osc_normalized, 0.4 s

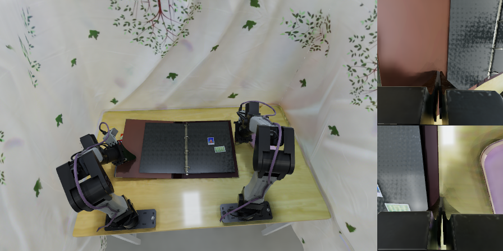R 319 -253 24, 36 15 -92, -7 -98 -18, 0. L 268 241 44, 56 -52 -65, -5 -79 61, 0. Camera -169 -17 908, 56 -1 -83, -6 -100 -3

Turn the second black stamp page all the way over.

[0.002, 0.007, -0.001, -0.007, -0.005, 0.008, 1.00, -0.002, -0.002, -0.001, -0.003, -0.001, -0.001, 1.00]
